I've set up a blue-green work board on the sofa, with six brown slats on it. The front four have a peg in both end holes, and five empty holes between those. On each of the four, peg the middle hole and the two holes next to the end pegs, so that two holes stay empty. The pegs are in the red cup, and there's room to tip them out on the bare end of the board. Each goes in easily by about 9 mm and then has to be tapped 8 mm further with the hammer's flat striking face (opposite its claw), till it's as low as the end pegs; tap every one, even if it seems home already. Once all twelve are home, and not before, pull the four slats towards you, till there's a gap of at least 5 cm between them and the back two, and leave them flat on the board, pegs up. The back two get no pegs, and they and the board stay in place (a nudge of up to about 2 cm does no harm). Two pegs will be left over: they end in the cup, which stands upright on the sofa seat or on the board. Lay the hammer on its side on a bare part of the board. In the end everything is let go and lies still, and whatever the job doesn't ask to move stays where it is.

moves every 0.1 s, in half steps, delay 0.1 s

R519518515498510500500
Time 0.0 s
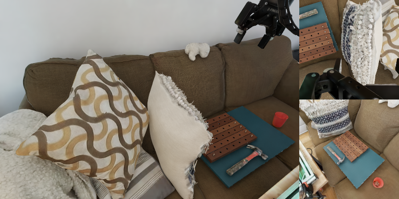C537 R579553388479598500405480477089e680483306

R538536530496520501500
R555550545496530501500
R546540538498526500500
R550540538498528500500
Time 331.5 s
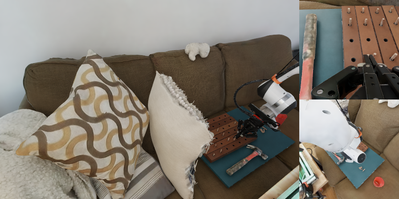C537 R633696429427561469459497591004e703547407

R494518454489494504496
R494518454489494504496
R493518452489494504496
R495516452491494504496
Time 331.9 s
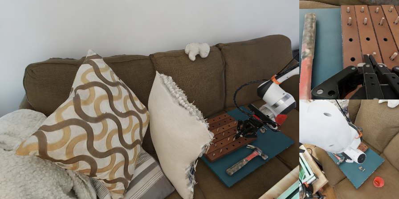C537 R633696429427561469459497591004e703548407

R495516452491494504496
R495516452491494504496
R495516452490494502496
R498516458490494502496
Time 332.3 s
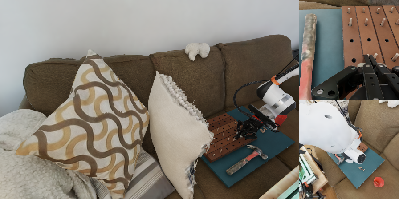C537 R632697428427560468459497591004e703549407

R501514463492494501496
R504512467492494501496
R504512467494494499496
R503512473494496499496
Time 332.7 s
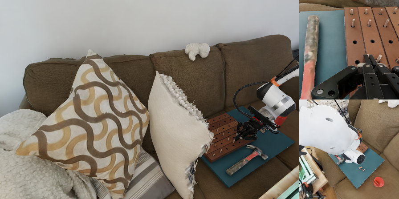C537 R633698425426559466458499591004e703550407

R499510482
R496506491
R498502498
hold
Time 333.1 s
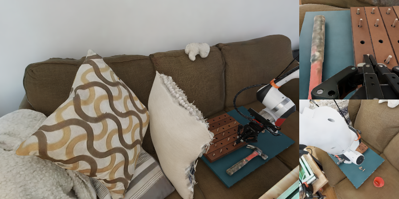C537 R632699422427558464456500590004e702551408

hold
hold
hold
hold
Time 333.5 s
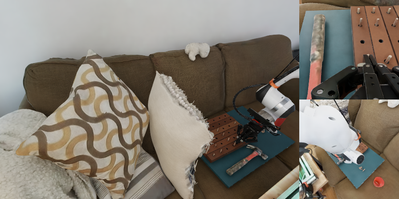C537 R633699423427559464456500590004e701551408

R498496500
R498496500
R498496500
hold
hold
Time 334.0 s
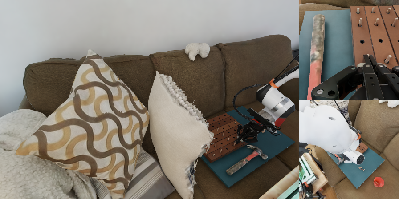C537 R632699423427559464456501590004e701551408

hold
R498496498
R498498498
hold
hold
R498500498
hold
hold
R498502498
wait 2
R500504500
R500504500
R500506500
R500506500
R500506500
R500508500
R500508500
R500508500
R500508502
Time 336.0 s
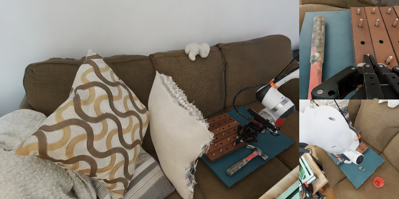C537 R632700422427558464457501590004e701551408

R501508504
R503508506
R503508506
R503510506
R503512506
R503514506
R503516506
R503518506
R503518506
R503518506
R503518506
R503518506
R503518506
R503518506
R503518506
R503518506
R503518506
R503518506
R503518506
R503518506
R503518506
R503510507
R503504507
R503502507
R503502507
R503502507
R503502507
R501502508
R501502508
R501502508
R500502500
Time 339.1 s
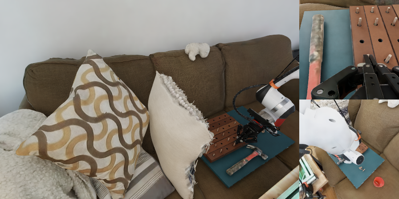C537 R632700423427558465457501590004e702552408

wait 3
R500504500
R500506500
R500510500
R500514500
R500518500
R500516500
R502514502
R502510500
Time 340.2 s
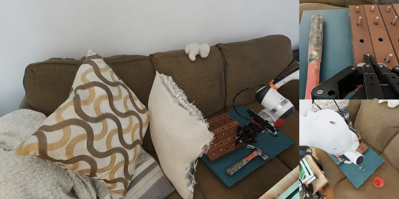C537 R632701423426558465458501591004e702553408

R502506500
hold
hold
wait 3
R502502500500498500514
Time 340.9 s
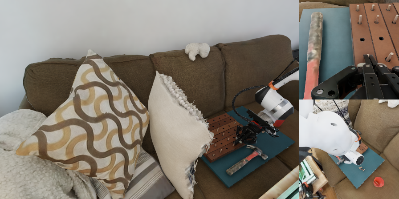C537 R632702423427558465457500590005e701554408

R502502500500498500509
R502500500500498500508
R499498492
R507474495
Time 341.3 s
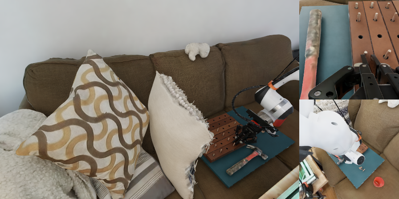C537 R632703424427559465457500590013e701554408

R516452497498500500500
R532440506497510493500
R547430514493518485500
R561426519489530476500
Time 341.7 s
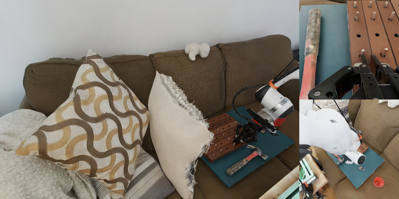C537 R636700428429562467459501591013e701549408

R567430520486538470500
R568434518486542466500
R570438513485544464500
R570446513485544462500
